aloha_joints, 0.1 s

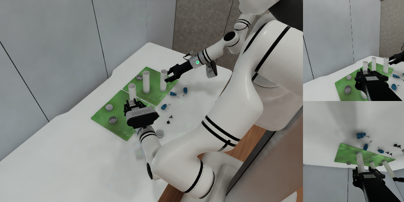R joints 31 84 11 105 -27 -49 99, 369 -115 105, 70 33 -64, -42 91 1, 52. L joints -12 -94 157 57 134 -51 -181, 395 145 139, 79 -59 -18, -61 -79 -3, 26. Camera 22 571 747, 37 -57 -73, -84 -54 0
[-0.207, -1.648, 2.744, 0.999, 2.337, -0.893, -3.156, 0.42, 0.534, 1.462, 0.188, 1.835, -0.475, -0.860, 1.731, 0.84]

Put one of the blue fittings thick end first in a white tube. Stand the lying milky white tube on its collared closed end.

[-0.179, -1.572, 2.729, 1.151, 2.320, -0.811, -3.111, 0.41, 0.543, 1.344, 0.166, 1.960, -0.453, -0.854, 1.695, 0.86]
